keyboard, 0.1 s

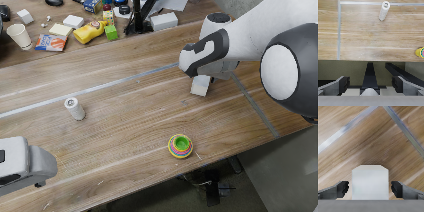R 178 678 551, 0 100 0, 95 0 -30, 78. L -289 452 76, 2 100 -3, 93 -1 36, 78. Camera 752, 0 85 52, 100 0 0

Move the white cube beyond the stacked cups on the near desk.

R> f2
